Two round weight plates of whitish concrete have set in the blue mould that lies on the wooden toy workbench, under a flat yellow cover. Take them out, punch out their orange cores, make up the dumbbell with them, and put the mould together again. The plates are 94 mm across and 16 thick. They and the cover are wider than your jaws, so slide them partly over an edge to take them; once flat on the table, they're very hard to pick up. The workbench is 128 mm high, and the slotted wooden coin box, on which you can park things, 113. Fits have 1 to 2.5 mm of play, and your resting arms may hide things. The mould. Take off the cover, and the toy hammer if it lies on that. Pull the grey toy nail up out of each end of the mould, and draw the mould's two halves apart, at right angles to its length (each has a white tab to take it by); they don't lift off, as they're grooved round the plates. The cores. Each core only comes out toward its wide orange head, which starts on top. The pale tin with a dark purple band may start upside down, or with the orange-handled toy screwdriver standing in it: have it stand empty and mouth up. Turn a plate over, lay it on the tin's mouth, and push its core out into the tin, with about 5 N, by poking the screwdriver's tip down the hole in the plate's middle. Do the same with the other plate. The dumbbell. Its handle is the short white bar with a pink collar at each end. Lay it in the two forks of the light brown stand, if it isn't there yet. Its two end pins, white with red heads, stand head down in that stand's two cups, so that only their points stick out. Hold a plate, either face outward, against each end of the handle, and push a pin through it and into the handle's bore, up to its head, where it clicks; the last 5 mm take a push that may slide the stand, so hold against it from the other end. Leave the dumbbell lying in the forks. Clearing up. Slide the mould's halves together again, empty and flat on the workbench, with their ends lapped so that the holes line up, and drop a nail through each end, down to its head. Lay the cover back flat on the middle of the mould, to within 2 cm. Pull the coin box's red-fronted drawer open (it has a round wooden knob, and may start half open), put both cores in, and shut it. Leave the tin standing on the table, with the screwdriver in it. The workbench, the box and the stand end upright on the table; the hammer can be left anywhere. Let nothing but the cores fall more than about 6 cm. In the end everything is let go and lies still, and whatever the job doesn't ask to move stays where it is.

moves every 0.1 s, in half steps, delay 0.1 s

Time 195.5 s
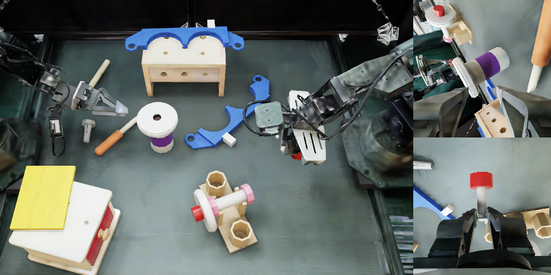C557 R552684365479597507513510401011 L463689391590538476526412459038

R523548543499496460490 L521490518461518484500
R521548541499494460490 L519490519462520484500
R520550540499494460490 L519488519464522483500
R518552538499494460490 L517488517466526482500
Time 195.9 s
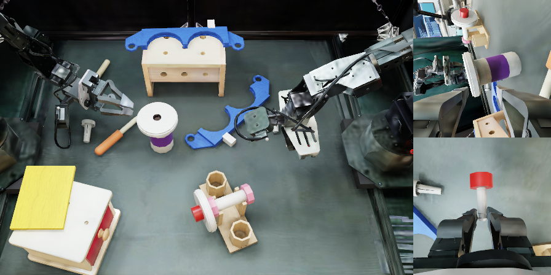C557 R557693373504600508521507402011 L467688392588522458514403479038

R519554536499494460490 L516490516468528482500
R510536524500496475490 L511490513480518486500
R506534517501496478490 L509490507483518489500
R503536516501496478490 L508490506486520490500
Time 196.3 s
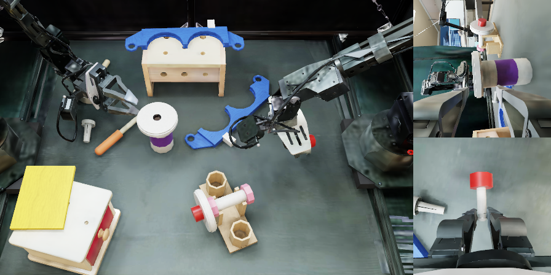C557 R560700378522597509526503403011 L469688393582508444505400493038

R505538515500496477490 L509492501486520490500
R502526512499498485490 L505492502490514491500
R498522507499500492490 L511490496495508493500
R495520504 L516490492
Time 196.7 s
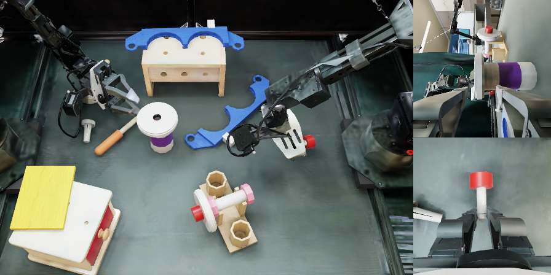C557 R562705380532594510529501404011 L470687393577501436501400499038

R496520501 L519492489
R496520501 L516492492
R498518501 L517492494
R499518503 L517492494
